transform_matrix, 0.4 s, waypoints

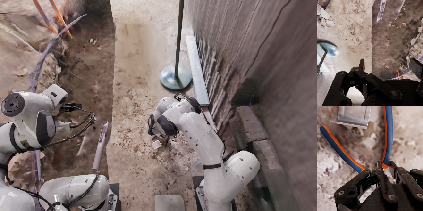R 499 -74 21, -1 0 -100, 80 60 -1, 21. L 347 364 679, 48 -1 -88, -2 100 -2, 88. Camera -132 -28 1419, 53 -2 -85, -8 -100 -3
right matrix: -0.602 0.798 -0.006 0.499 0.798 0.602 -0.001 -0.074 0.003 -0.006 -1.000 0.021; gripper: 0.021
left matrix: -0.877 -0.020 0.479 0.347 -0.027 1.000 -0.008 0.364 -0.479 -0.021 -0.878 0.679; gripper: 0.088

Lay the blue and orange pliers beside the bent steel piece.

right matrix: -0.602 0.799 -0.006 0.499 0.799 0.602 -0.001 -0.075 0.003 -0.005 -1.000 0.033; gripper: 0.036
